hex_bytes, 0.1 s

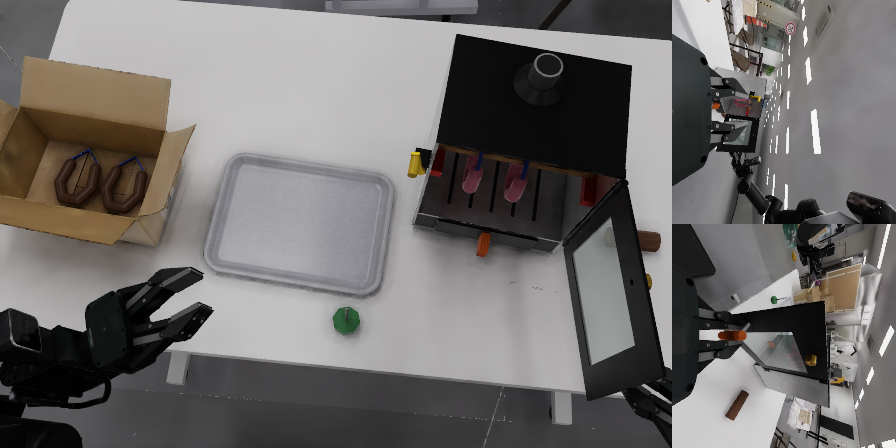R 350 767 111, -64 40 66, 72 0 69, 15. L -158 689 192, 86 -35 37, 34 -14 -93, 37. Camera 894, 0 93 37, 100 0 0

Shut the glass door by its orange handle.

82A77B86477E81783BFF1800800800800800800A60
